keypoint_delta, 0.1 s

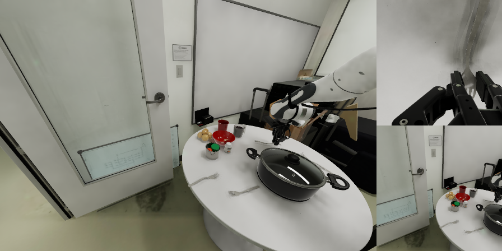R 607 494 698, 1 100 1, 15 -1 99, 24. Camera 537, 1 47 88, 100 -1 0

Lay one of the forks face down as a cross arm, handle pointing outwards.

R500506500499500520496501473
